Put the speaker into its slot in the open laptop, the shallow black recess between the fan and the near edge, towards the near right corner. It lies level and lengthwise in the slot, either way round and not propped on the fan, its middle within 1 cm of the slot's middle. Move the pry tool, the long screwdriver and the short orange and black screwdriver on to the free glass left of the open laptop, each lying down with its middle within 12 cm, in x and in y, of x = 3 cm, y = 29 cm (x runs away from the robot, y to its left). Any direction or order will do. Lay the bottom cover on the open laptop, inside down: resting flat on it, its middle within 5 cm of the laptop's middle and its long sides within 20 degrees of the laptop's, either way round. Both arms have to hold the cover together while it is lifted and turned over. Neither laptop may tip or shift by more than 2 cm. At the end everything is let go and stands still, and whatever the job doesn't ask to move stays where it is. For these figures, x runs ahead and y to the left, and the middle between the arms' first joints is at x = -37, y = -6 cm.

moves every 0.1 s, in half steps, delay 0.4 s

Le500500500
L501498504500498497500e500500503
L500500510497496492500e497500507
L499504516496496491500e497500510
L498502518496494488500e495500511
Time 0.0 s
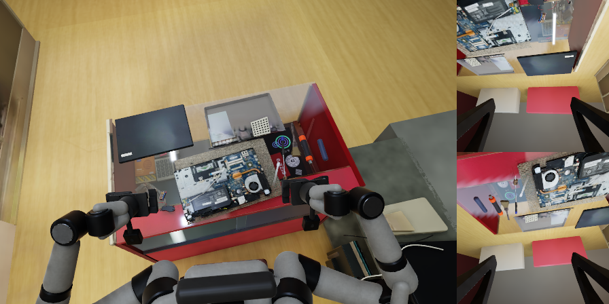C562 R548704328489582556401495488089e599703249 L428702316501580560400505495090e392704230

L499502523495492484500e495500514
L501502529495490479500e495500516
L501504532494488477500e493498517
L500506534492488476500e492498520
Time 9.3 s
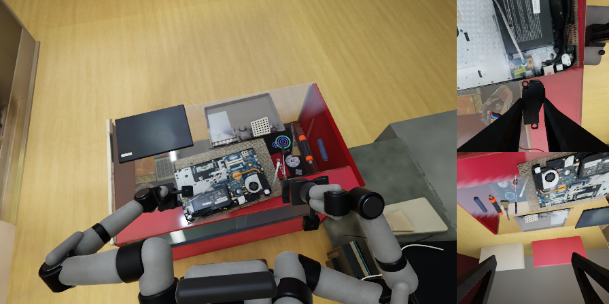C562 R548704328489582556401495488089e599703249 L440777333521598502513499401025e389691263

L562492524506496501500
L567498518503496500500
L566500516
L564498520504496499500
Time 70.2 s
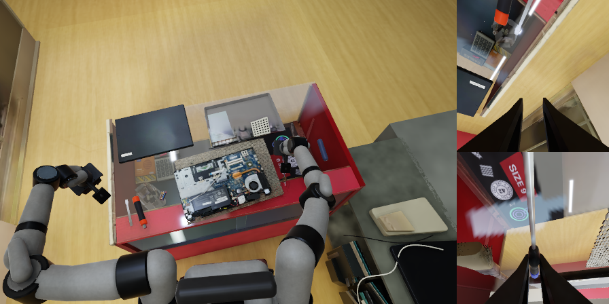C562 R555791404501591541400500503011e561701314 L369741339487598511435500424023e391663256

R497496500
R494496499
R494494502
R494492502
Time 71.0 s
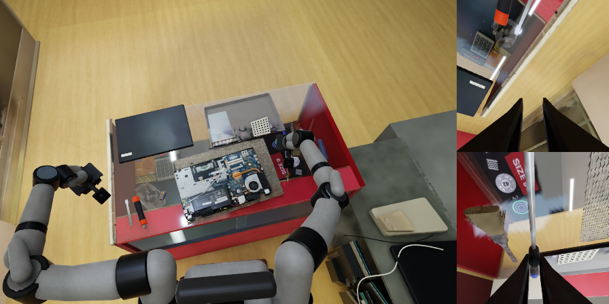C562 R556779405502591542400500503011e567694312 L369741339487598511435500424023e391663256

hold
hold
hold
hold
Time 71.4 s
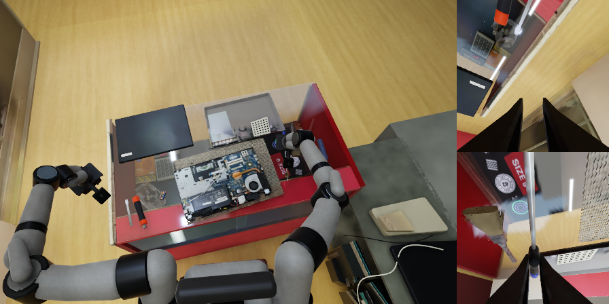C562 R556779405501591542400500503011e567694312 L369741339487598511435500424023e391663256

R472494488
R443488479500496500490
R439486480501494502490
R447484484501496502490
R450486479501498502490
R452488481
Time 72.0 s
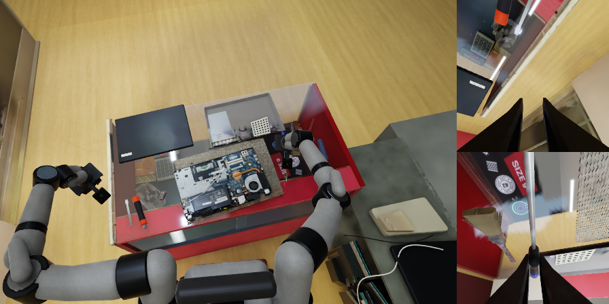C562 R552778403501591541400501502011e568694311 L369741339487598511435500424023e391663256

R445492478501496502490
R442492478501496502490
R446494477498496501490
R445496478500496503490
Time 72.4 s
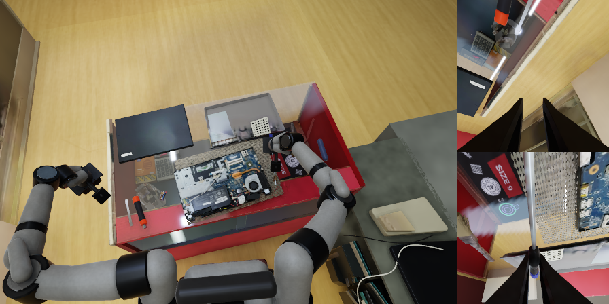C562 R539776399498591541400499498011e570692309 L369741339487598511435500424023e391663256

R438496478501496502490
R439500477500494503490
R438500478500494503490
R434500476
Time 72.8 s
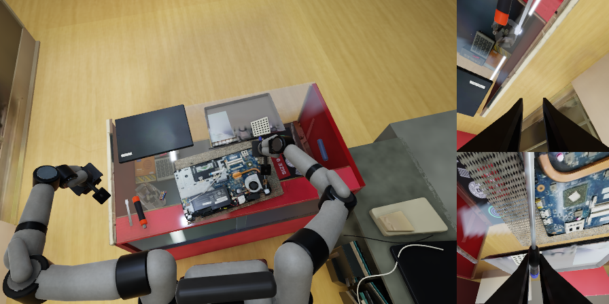C562 R528774394496591541400498495011e570692309 L369741339487598511435500424023e391663256

R435500475500496503490
R432500475498494504490
R435502475500494503490
R438504476
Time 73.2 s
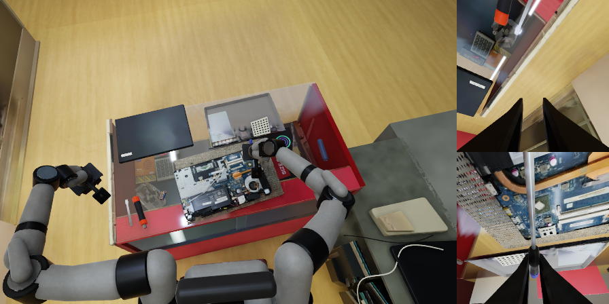C562 R519774391494591541400497493011e570692309 L369741339487598511435500424023e391663256

R431502473498494504490
R430504472498496504490
R437506471498496504490
R433506469498494504490
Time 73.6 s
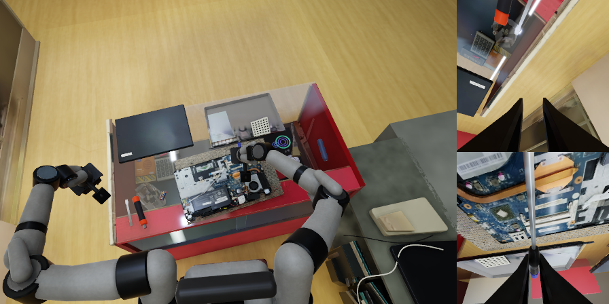C562 R504773386492591541401496489011e566694311 L369741339487598511435500424023e391663256

R432504470
R436502472500496503490
R431504469498494504490
R432504470498494504490
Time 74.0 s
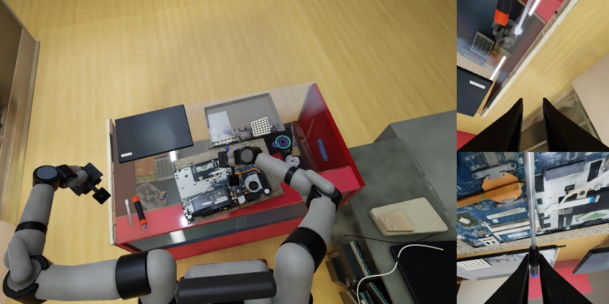C562 R492773382489591540401494485011e562696312 L369741339487598511435500424023e391663256

R438506473
R436504472498496501490
R434504474498496501490
R440506475500496503490
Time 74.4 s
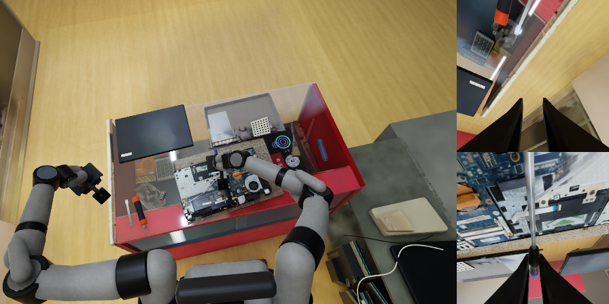C562 R481773378486591540402493482011e558698314 L369741339487598511435500424023e391663256

R438506473500496503490
R437508474498496501490
R442506478498496501490
R437502474500494503490
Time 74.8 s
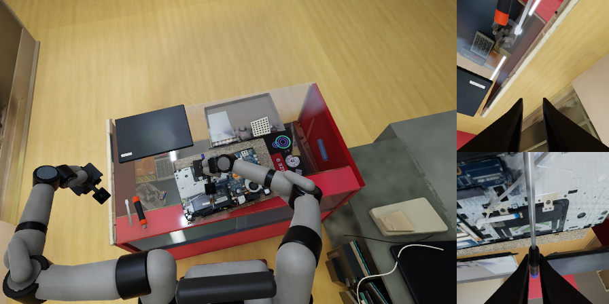C562 R468773373484591539403492478011e551701316 L369741339487598511435500424023e391663256

R437504474
R441506476498496501490
R437504474500494503490
R435504475
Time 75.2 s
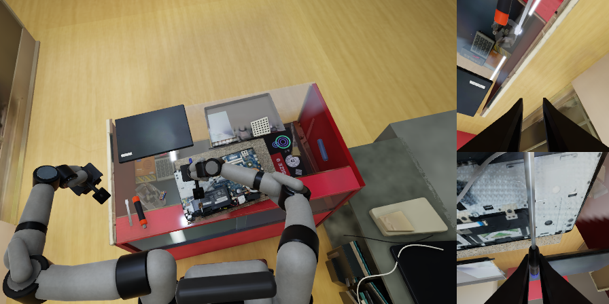C562 R454773367480591537404489474011e543704317 L369741339487598511435500424023e391663256

R440504472498496501490
R436502472498494504490
R435502475
R440504475498496501490
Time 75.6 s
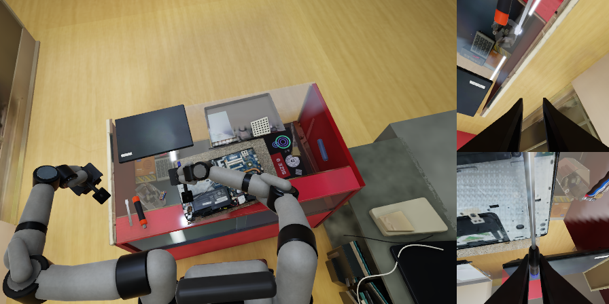C562 R442773363478590537405488471011e534706317 L369741339487598511435500424023e391663256

R435504471500494503490
R431506473500494503490
R440508472500494503490
R439518470498494504490
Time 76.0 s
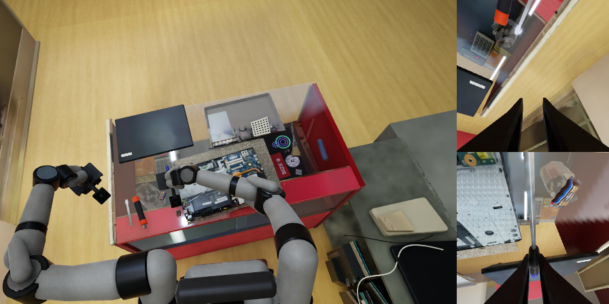C562 R430774359476590535406487469011e524707316 L369741339487598511435500424023e391663256

R438532473
R452532475
R451534474
R449546477
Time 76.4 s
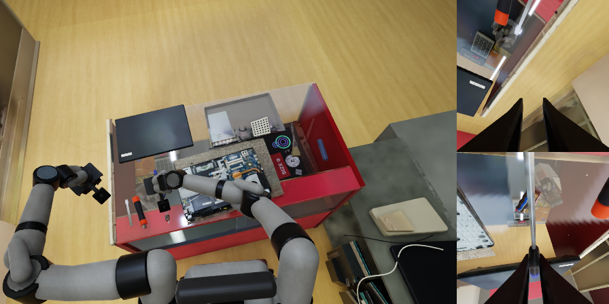C562 R418775355474590535407486466011e514708313 L369741339487598511435500424023e391663256

R459542478
R474530482
R483528493e473508483
R492520496500500503514e487512489
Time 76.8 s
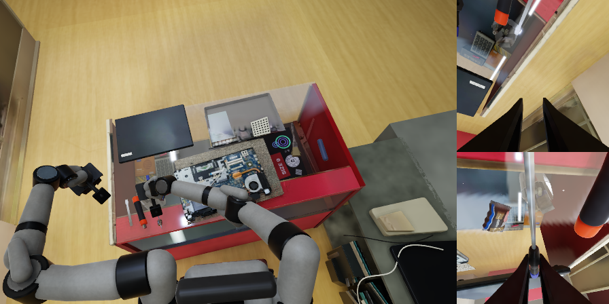C562 R410781352474590534407486465011e503708309 L369741339487598511435500424023e391663256

R497514485496498501513
R497504492498500501511
R502504499
R503504500
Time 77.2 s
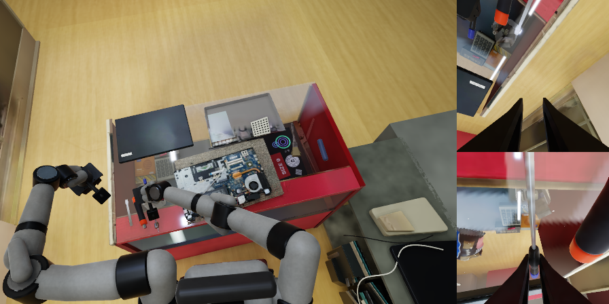C562 R405789350473589536408487464011e493707304 L369741339487598511435500424023e391663256

hold
hold
R502478499
R502452499
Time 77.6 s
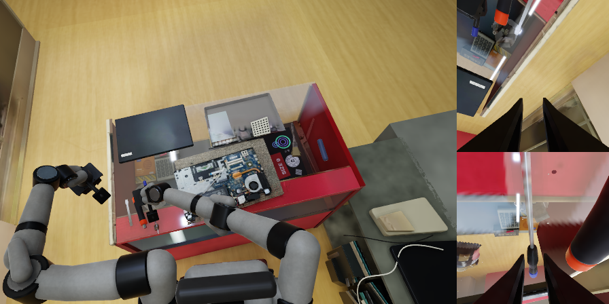C562 R404790348473590534408486464022e493708303 L369741339487598511435500424023e391663256

R503436508
R505438511
R505464506
R506492505
R505502504e504510499
R504502502e502510499
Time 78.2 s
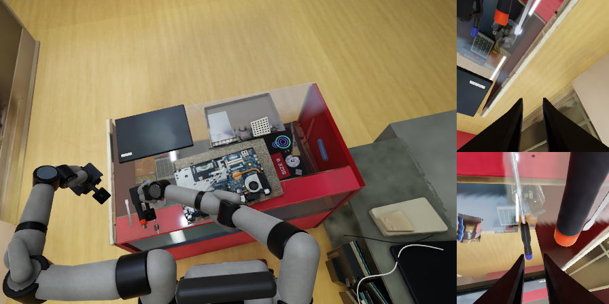C562 R404782348472590534408484465022e498708306 L369741339487598511435500424023e391663256

hold
hold
hold
hold
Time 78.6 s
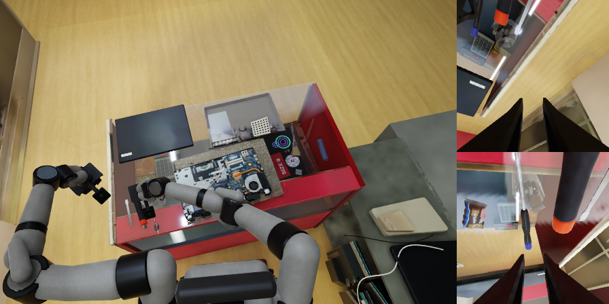C562 R404778349472590534408485464022e500708308 L369741339487598511435500424023e391663256

hold
hold
hold
R527494513498508501500
R552488527498516504500
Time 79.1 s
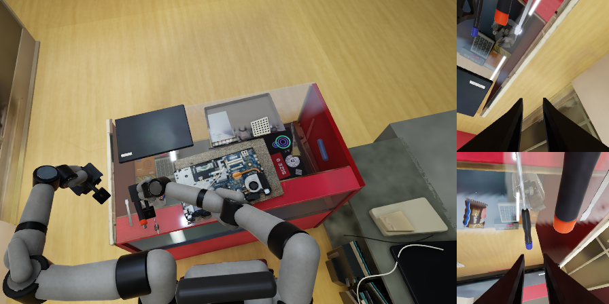C562 R404778349472590534408485464022e501709308 L369741339487598511435500424023e391663256

R563494536498520504500
R570498543500522503500
R566492541499522506500
R559490537499520506500
R563494539498520504500
R564494538498522504500
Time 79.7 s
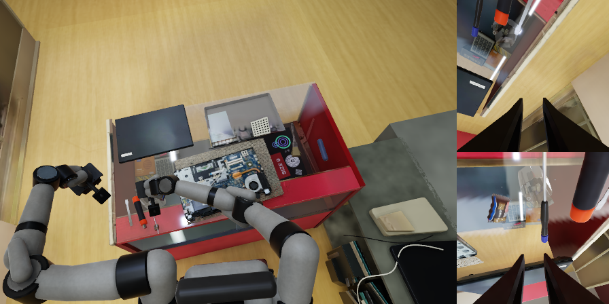C562 R411776351473590535406483471022e509713310 L369741339487598511435500424023e391663256

R559494537499522506500
R560500535499522506500 L525506514502496496500
R563500536499522506500 L551514530505490494500
R562504534498522504500 L563518533504490492500
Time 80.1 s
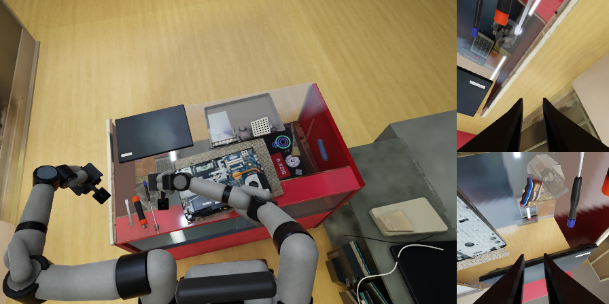C562 R424774359475589538403479486022e522717312 L369741339487598511435500424023e391663256

R563506533496522505500 L561514533503490493500
R563502533497522507500 L556512533504488495500
R561502533496522505500 L557512531504490495500
R561506533496522505500 L562516532505490494500
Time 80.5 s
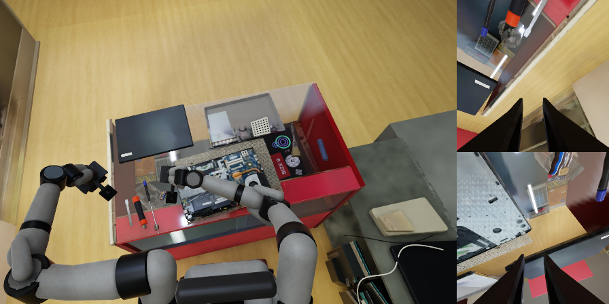C562 R434773365477588542403475499022e530718312 L373743341488598513438503421023e392663256

R562502534497522507500 L562516534505488494500
R559502531499522506500 L559514531505490494500
R559504531499522506500 L559516531505490494500
R562504532497522507500 L561518533504488492500
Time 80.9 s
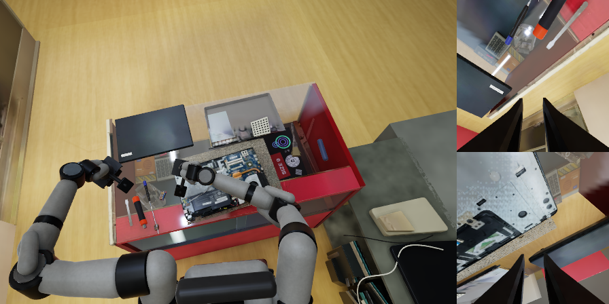C562 R448773372481588544405472515022e540720311 L386747349492598516446509416023e392666260

R559502531497522507500 L561518530504490492500
R561502533497522507500 L563520529504490492500
R559502531497522507500 L563522529504488492500
R557500531499520506500 L560522528504488492500
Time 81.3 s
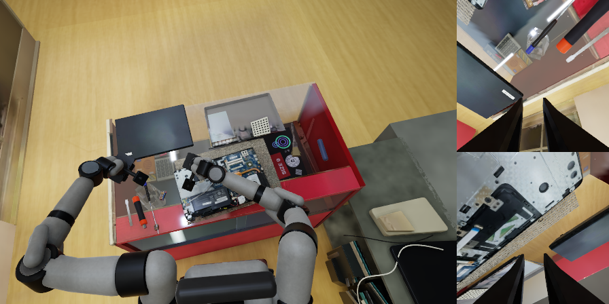C562 R459773378484587546410468529022e546721309 L397750356494598520455515412023e392668263

R558500532499520506500 L564524528504490492500
R558502532497522507500 L567524531506488491500
R558502532497522507500 L564522528504490492500
R559502531497522507500 L565522529504490492500
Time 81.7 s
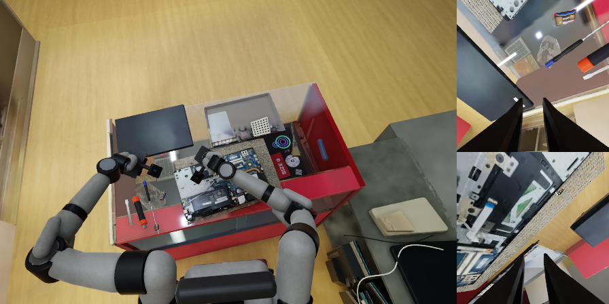C562 R472773385487587547417465543022e552722308 L408752363496597523463520409023e393672268

R561502533497522507500 L565522532506488491500
R557500531499520506500 L563522529506490491500
R558500532500522507500 L561522530504488492500
R561504533499524508500 L561522533506486491500
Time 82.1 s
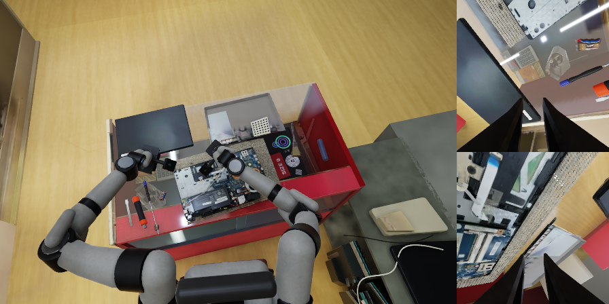C562 R483773391491588547425463555022e555722307 L419756369498596526473525407023e395678274

R559504531497522507500 L558520532506488491500
R561506533499520506500 L555520532505488494500
R562506534499522506500 L557520535505486494500
R561506533499522506500 L558520532507488493500e529546531
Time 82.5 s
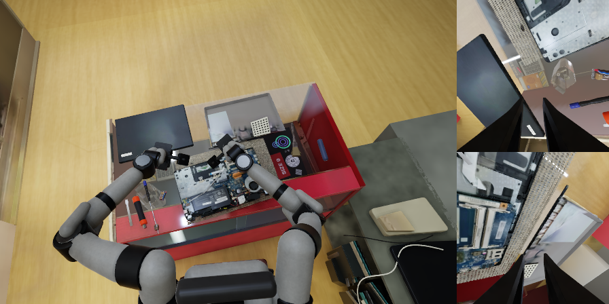C562 R494772397494588548435460565022e558723306 L432760375501595530482530406023e398684281

R561504533497522507500 L558520532507488493500e532548531
R562502534499524508500 L556524533504486492500
R559502531500522507500 L557522531504488492500
R555502532500520507500 L561518533507490493500
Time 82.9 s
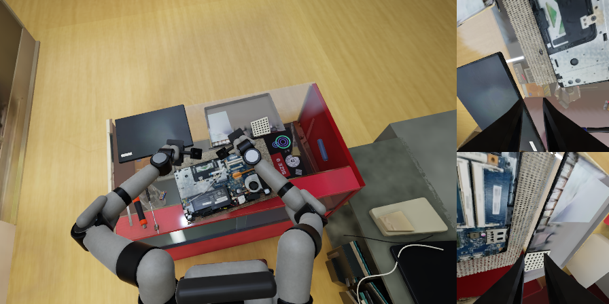C562 R506773404498588547447459574022e559723305 L443763382503594534493534406023e404692288

R558504532497522507500 L560520535507486493500
R556502533499522506500 L554520530505488494500
R550502535502514506500 L558520529505488494500
R549508536502510506500 L559520534507486493500
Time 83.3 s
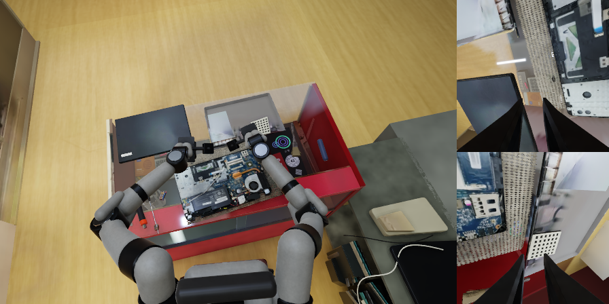C562 R517773409501588547459458581022e560722306 L453767387504593537501537407023e410699294

R551512532501508504500 L557520531506488491500
R535516524 L557522528503492493500
R516516518501502502500 L546522526502492496500
R509516516 L544518523503494498500
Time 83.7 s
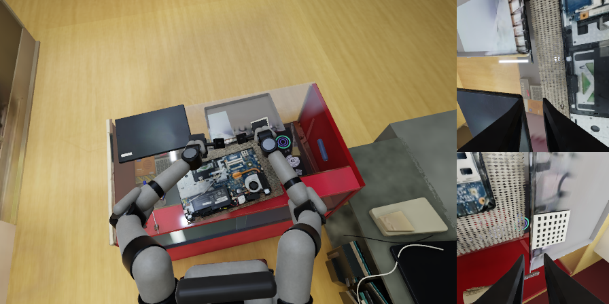C562 R529775415504589545472458586022e558721307 L464770394505591542511541409023e420706300

R511512515 L537516517
R507502513 L520512510
R501496509 L513512508
R497494507 L511514509502498499500
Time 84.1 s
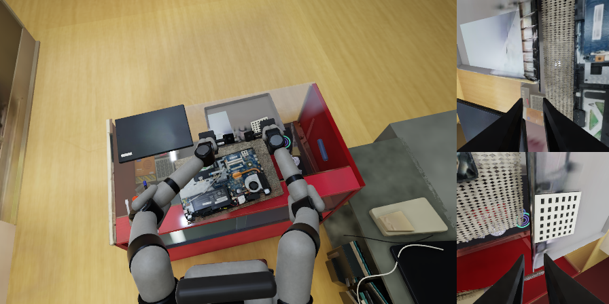C562 R538780419505590543476459588022e556719310 L475774401505589545520543412023e432711304

R499494506 L512518506
R501494504 L512516503
R501496504 L508512504
R502498503 L506510505
